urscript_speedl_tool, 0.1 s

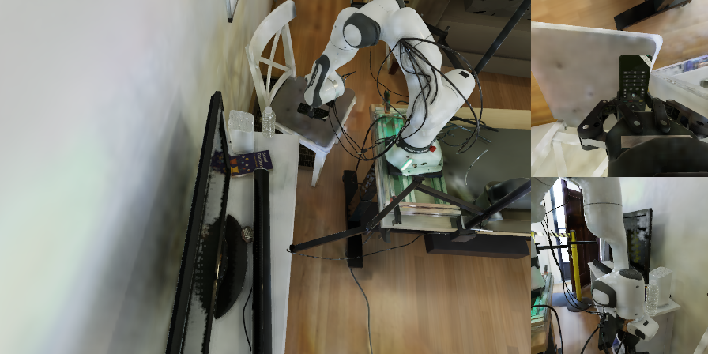R 246 1331 1056, 0 100 1, -39 1 -92, 55. Camera 1309, 0 89 45, 100 0 0

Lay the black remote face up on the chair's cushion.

speedl(in_tool([-0.015, -0.052, 0.114, -0.01, 0.01, 0.31]), a=5)
rq_move(213)
